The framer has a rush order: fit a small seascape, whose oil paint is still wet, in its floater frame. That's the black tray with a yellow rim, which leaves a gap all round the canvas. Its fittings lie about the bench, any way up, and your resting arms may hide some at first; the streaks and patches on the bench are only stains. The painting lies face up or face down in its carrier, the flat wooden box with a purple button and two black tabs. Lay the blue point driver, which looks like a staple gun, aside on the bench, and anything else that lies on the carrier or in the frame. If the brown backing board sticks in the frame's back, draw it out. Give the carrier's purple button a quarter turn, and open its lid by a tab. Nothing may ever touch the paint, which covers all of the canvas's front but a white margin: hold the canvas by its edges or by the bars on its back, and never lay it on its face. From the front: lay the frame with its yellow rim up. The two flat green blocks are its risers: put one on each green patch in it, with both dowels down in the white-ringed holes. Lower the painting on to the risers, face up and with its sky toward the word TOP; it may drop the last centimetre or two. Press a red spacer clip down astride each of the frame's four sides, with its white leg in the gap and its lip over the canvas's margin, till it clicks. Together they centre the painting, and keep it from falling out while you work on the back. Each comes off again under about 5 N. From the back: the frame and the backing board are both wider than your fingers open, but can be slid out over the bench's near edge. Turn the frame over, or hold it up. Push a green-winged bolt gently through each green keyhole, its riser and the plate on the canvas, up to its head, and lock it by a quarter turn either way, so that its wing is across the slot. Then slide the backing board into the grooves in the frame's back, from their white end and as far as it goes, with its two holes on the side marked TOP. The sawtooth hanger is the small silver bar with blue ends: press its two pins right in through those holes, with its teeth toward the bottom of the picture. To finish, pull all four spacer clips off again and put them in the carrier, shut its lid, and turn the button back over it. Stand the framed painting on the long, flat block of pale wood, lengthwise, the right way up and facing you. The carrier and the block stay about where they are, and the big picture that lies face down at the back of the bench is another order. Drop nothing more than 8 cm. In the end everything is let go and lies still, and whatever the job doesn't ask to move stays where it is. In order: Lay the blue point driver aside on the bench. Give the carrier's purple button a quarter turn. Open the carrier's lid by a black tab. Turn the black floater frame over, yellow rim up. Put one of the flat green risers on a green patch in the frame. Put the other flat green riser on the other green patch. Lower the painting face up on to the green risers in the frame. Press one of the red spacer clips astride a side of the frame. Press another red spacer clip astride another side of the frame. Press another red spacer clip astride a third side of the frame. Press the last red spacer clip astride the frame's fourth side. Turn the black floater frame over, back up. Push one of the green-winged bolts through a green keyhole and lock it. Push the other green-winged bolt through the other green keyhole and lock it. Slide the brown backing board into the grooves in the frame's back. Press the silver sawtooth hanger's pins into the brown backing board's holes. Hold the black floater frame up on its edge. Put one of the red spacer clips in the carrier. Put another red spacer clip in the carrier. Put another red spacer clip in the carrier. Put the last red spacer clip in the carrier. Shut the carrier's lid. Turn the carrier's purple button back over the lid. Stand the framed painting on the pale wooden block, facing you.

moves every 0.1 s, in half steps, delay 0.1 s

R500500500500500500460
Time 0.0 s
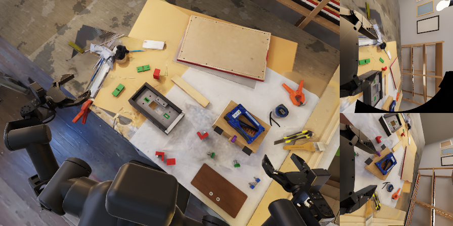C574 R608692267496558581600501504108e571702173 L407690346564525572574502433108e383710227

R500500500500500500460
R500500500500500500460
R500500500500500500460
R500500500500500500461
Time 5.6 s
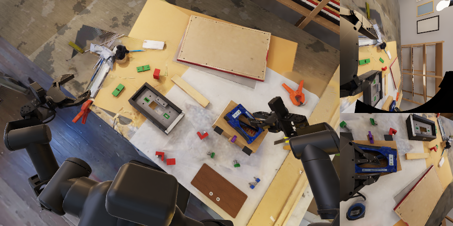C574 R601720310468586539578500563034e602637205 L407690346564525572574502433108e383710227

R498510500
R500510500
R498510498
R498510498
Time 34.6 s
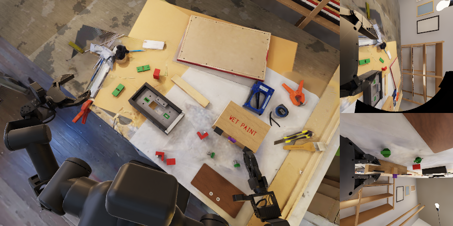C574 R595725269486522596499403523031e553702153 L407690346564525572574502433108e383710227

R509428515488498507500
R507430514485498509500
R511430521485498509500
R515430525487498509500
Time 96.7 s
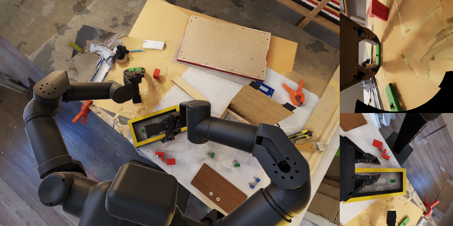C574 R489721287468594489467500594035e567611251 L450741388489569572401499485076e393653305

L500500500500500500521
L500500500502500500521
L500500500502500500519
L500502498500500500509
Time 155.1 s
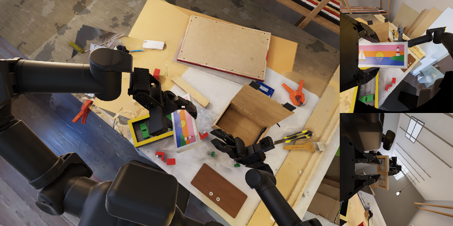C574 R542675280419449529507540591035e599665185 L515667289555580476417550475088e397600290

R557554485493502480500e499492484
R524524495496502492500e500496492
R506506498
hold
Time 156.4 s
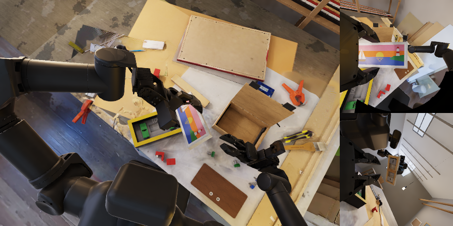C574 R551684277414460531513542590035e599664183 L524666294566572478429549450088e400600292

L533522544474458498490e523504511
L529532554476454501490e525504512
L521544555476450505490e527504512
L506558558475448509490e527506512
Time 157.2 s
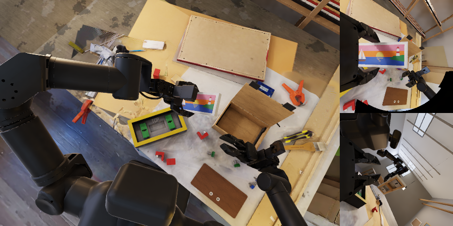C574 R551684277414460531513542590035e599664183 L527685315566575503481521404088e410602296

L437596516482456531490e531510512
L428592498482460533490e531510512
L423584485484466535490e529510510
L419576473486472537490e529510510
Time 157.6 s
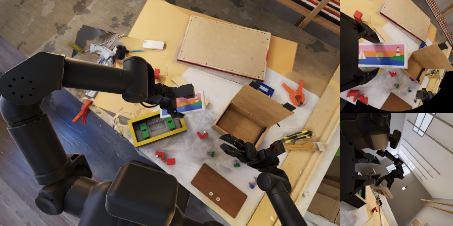C574 R551684277414460531513542590035e599664183 L511707317541590511513506401088e417603298

L420564465486476535490e527512510
L424552459486480533490e524510507
L430540458486484531490e522510507
L438530458488490527490e520510505
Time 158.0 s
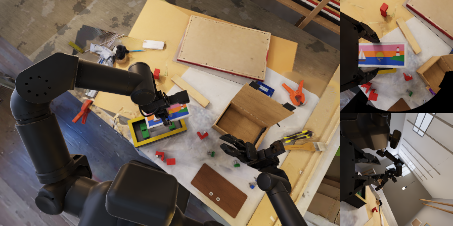C574 R551684277414460531513542590035e599664183 L495718309516599506528501404088e422605300

L448522463491492523490e516508505
L458516467491494519490e514506503
L469510476493496514490e510504503
L483506487498498508490e504504502
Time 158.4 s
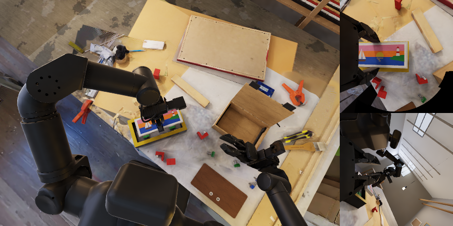C574 R551684277414460531513542590035e599664183 L485721303501600501532500405088e425606300

L494504494e502502502
L498502496
hold
hold
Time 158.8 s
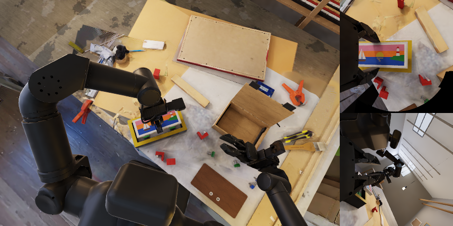C574 R551684277414460531513542590035e599664183 L485721302500600501533501405088e425607301

hold
L498518496
L498532494498502502490
L496534494
L498528496
L498522500500500502490
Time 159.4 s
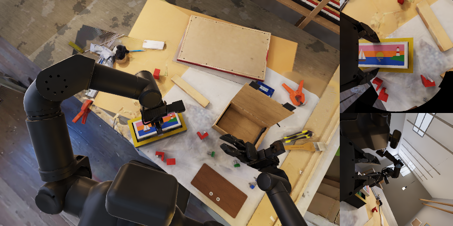C574 R551684277414460531513542590035e599664183 L484727301500600500532500405088e427610302

L498518498
L500514500e497522512
L498514502e493524512
L500512498
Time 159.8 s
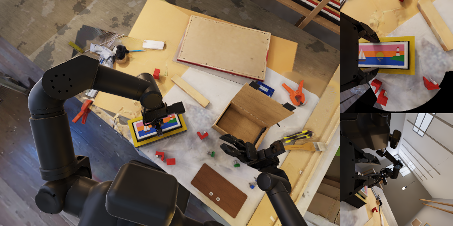C574 R551684277414460531513542590035e599664183 L484730301498600500532500405088e427613304

L502510500
L502512502
L500508500
L500504500500500500514
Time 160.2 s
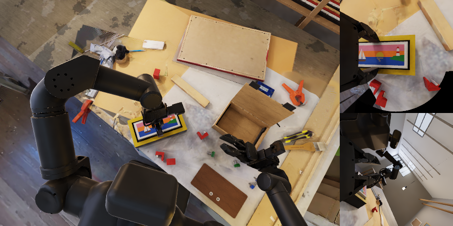C574 R551684277414460531513542590035e599664183 L484731301499600500532500405088e427615305

L500504500500500500513
L500504500500500500511
L498502500500500500505
hold
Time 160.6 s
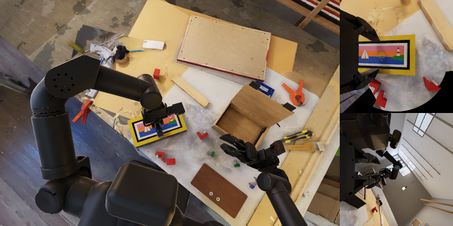C574 R551684277414460531513542590035e599664183 L484732301499600500532500405100e427615305

hold
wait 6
R500500500500500500527 L500492500
R500500500500500500527 L500484500
R500500500500500500520 L502478502
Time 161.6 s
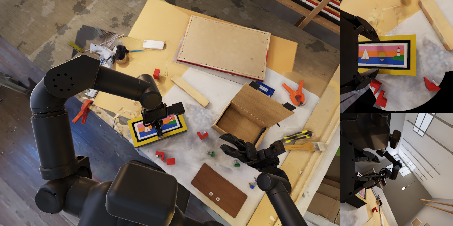C574 R551684277414460531513542590049e599664183 L484731301498600500532500405100e427615305

R500500500500500500508 L502478500
L504484500
L502486500
L502486500
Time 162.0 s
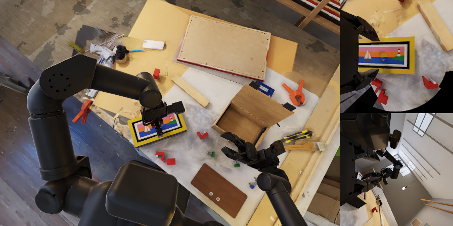C574 R551684277414460531513542590062e599664183 L484728301498600500532500405100e426613304

L502486500e494502502
L502486500e494504502
L504488498
L504490498
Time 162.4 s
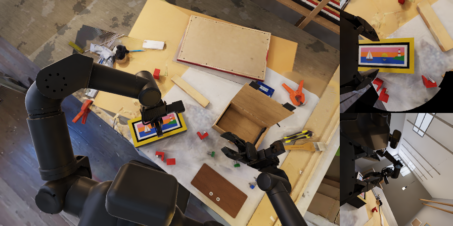C574 R551684277414460531513542590062e599664183 L484725301498600499532500405100e425612304

L502490500
L502490500
L502488500
L502490500
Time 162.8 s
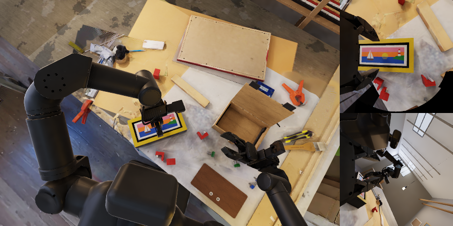C574 R551684277414460531513542590062e599664183 L484724301498600500532500405100e425612303

L502490502
L502490500
Re502490502 L504490500
Re502490502 L502490500
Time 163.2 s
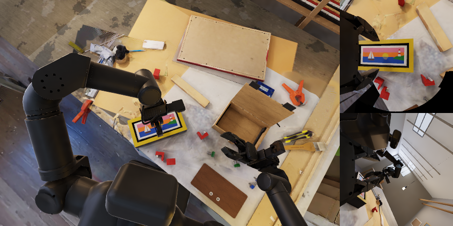C574 R551684277414460531513542590062e599664183 L484723301498600500532500405100e425611303

L502490500
L502488500
L502490500e496506504
L504494500e498508504
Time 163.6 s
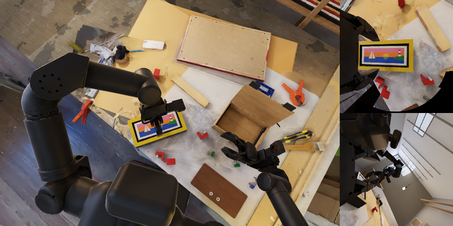C574 R551684277414460531513542590062e600663183 L484721301498600500532501405100e424610302

L504500496
hold
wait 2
R498512502499506490500
R498524504497510482500
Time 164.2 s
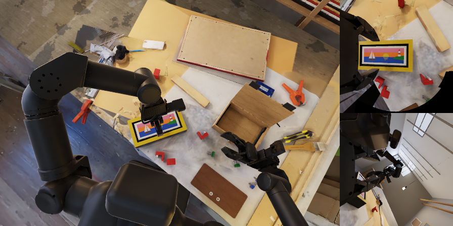C574 R551684277414461532515542590062e600662183 L484721301499600500532500405100e424611303

R498532502495510480500
R498520500497506488500
R498520500497506490500
R496530504495510484500
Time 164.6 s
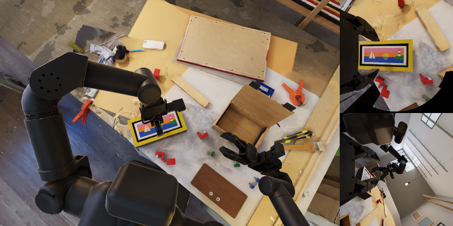C574 R551689278412472538525541588062e600659181 L484721301499600500532500405100e424611303

R496532502495510480500
R498520498497506488500
R498520500497506488500
R496528504495510482500
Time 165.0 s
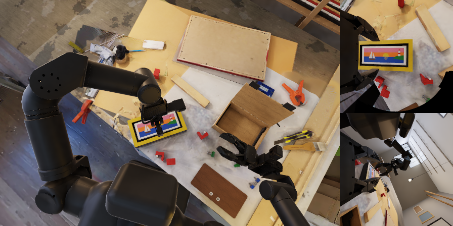C574 R550694279412483545535540585062e600655179 L484721301499600500532500405100e424611303

R498530502495510480500
R498520498497506490500
R498520500497506490500
R498528504497510482500
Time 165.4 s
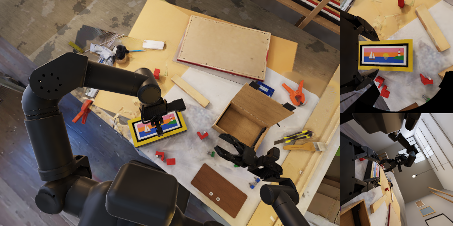C574 R550699280414494551545538581062e600652178 L484721301499600500532500405100e424611303

R498530502497510480500
R496520498497506488500
R496520500497506488500
R498528502495510484500
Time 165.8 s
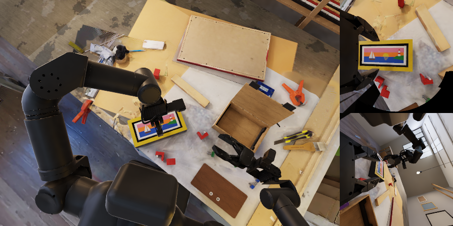C574 R549704280417505556554533577062e600648177 L484721301499600500532500405100e424611303

R498530502495510482500
R496520500497506488500
R496520500497506488500
R498528500497508482500
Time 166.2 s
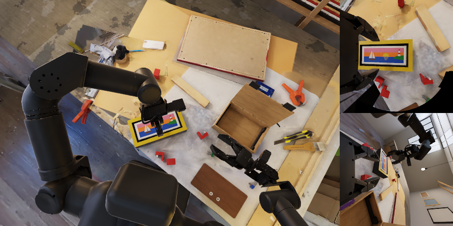C574 R549709282423517562564527572062e600645175 L484721301499600500532500405100e424611303

R498530500495510482500
R498520500497506490500
R496520500497506488500
R498528502495508484500
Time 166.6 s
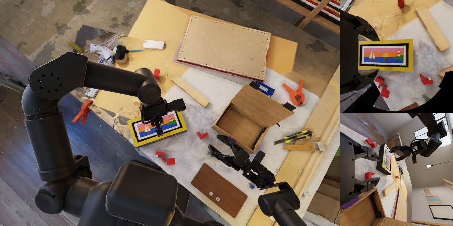C574 R549714282430526566571521567062e600642175 L484721301499600500532500405100e424611303

R496526498495508486500
R498522500497508486500
R496520500497506488500
R496518500497504490500
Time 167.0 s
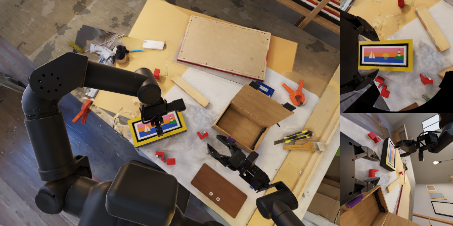C574 R549718283436534569576516563062e600640174 L484721301499600500532500405100e424611303

R498518500499504490500
R498516502499506490500
R498516500497506490500
R498512498496504492500
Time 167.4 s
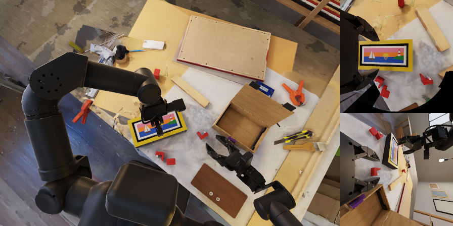C574 R549722283443540571580510559062e599640174 L484721301499600500532500405100e424611303

R498508500498502494500
R498508502500502494500e498508494
R500510502500502494500
R498506504500502494500
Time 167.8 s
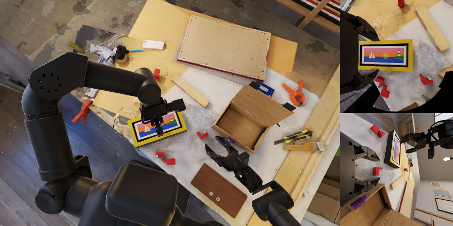C574 R549723283446543572582507557062e599640174 L484721301499600500532500405100e424611303

R498508502498502494500
R498508500498502496500
R500506502500502494500
R500508502500502494500
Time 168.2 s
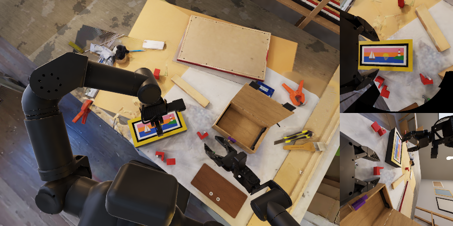C574 R549725283449546573583504556062e599640173 L484721301499600500532500405100e424611303

R498508502498502496500
R498508502498502496500
R498506502500502494500
R498506502500502494500
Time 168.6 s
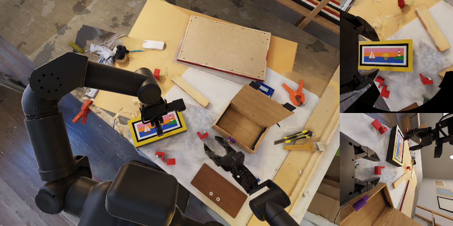C574 R549726283451548573584502554062e599640173 L484721301499600500532500405100e424611303

R498506502498502496500
R498506502
hold
hold
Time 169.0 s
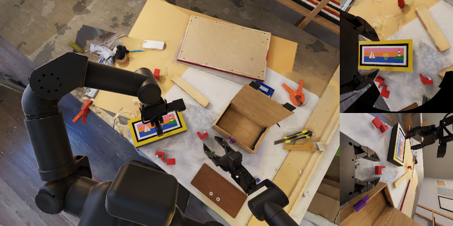C574 R548727283453549573585501553062e599641174 L484721301499600500532500405100e424611303

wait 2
R498508506
R494516508
R493518510
R496516508
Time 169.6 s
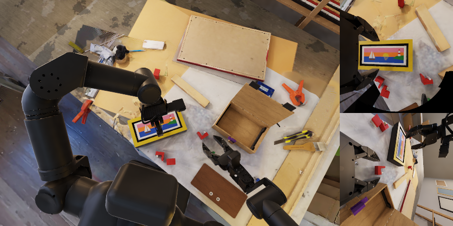C574 R547730285453549573585501553062e600644175 L484721301499600500532500405100e424611303

R498512508
R498512506
R498512506
R498512506
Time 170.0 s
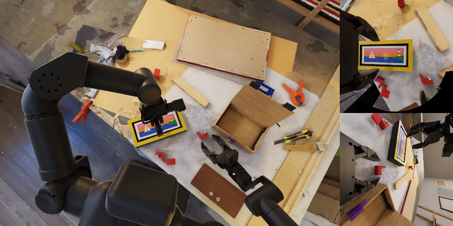C574 R546732286453549573585501553062e600647176 L484721301499600500532500405100e424611303

R498510504
R498510504
R498510504
R498508504
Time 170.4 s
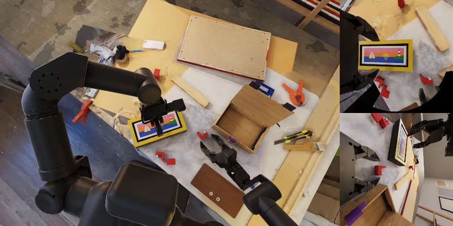C574 R546734287453549573585501553062e600649176 L484721301499600500532500405100e424611303

R500508504
R500508504
R500508502
R500506502
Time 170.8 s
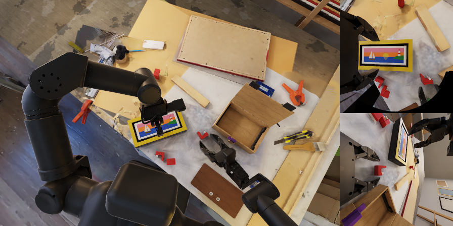C574 R545735288453549573585501553062e600651177 L484721301499600500532500405100e424611303

R500508502
R498508504
R498508502
R500508502
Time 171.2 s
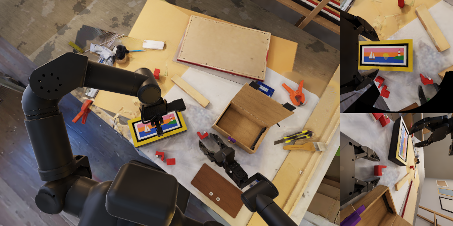C574 R545736288453549573585501553062e600652177 L484721301499600500532500405100e424611303

R500508502
R500508502
R500506500500502500460
R500504500500502500460
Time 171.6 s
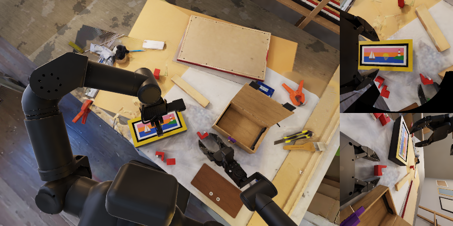C574 R545737289454549574585500553058e600653178 L484721301499600500532500405100e424611303

R498502498500500500460
R498500498500500500460
R498500498500500500460
R498502498500500500460
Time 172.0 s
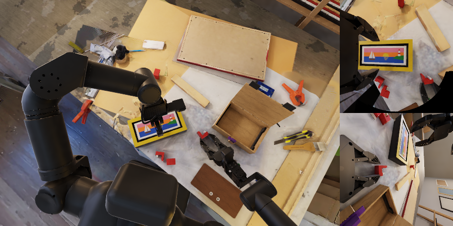C574 R545737289454549574585500553042e600653178 L484721301499600500532500405100e424611303

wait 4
R500488498
R500474498
R502458502
R502446504
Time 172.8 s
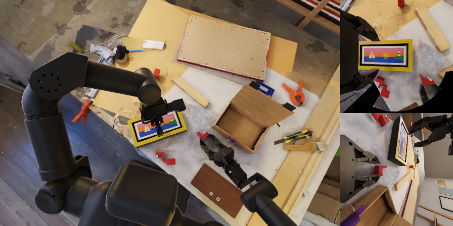C574 R545735288454549574585501552042e600651177 L484721301499600500532500405100e424611303

R502464504
R502486502
hold
hold
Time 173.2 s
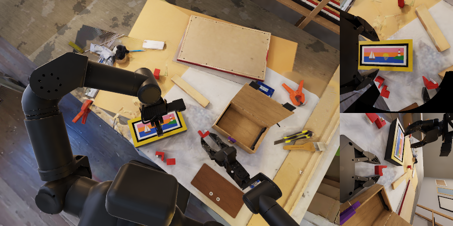C574 R545729289454549574585500553042e600647176 L484721301499600500532500405100e420610302

L477486515e476490495
L427460540500504494500e417476481
L391442554502506492500e370472468
L408452539502504494500e392482467
L459478514e451492483
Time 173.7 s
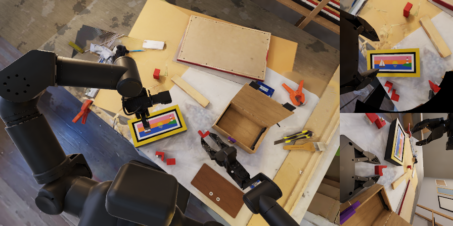C574 R545729289454549574585500553042e600647176 L467712309502600500528499404100e408607299

L490494501
hold
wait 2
R496494504502498500490e500502502
R483480513508492500490e500508504
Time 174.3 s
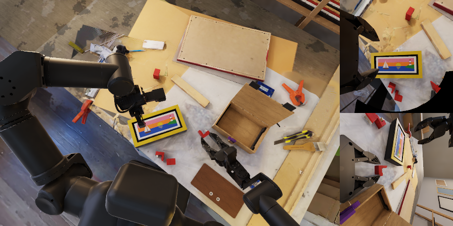C574 R545729289454549574585500553042e600648176 L466711309503600500528499404100e403606297

R464460524518482499490e502518508
R448438533528474498490e501526514
R432422536536468496490e503532520
R416410531543460493490e502536526
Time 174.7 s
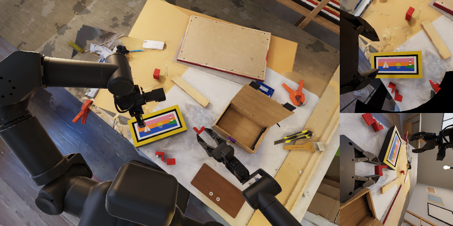C574 R536719294443539573576490565042e600651178 L466711309503600500528499404100e403606297

R404402522547454489490e504538536
R397402508549448483490e503536544
R392412492551442477490e503534554
R393426476556438471490e500532564
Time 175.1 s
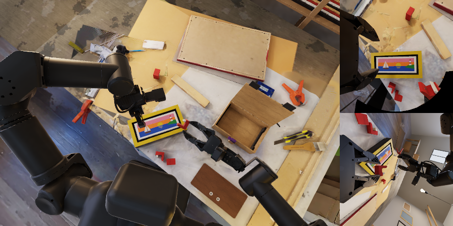C574 R512698295419523554540453579042e601658188 L466711309503600500528499404100e403606297

R400448462556436463490e500524572
R414474457557436455490e497516578
R432500460557436447490e495506584
R454522469556440441490e493496588
